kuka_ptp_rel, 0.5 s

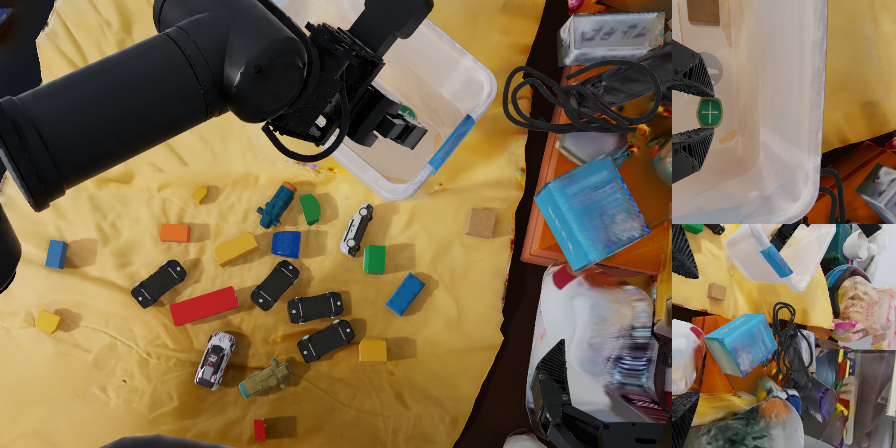R joints 60 -10 -4 -143 -6 25 4, 261 -230 226, 79 12 -60, 16 -99 1, 95. L joints -47 18 -68 -65 70 48 12, 470 -4 65, 24 -36 -90, -53 -83 19, 28. Camera 165 6 993, 18 4 -98, 21 -98 0

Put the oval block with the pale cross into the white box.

L: PTP_REL {A1 -0.25, A2 -3.23, A3 -1.73, A4 6.75, A5 -2.74, A6 -3.14, A7 -3.81}
L: GRIP(0.0)
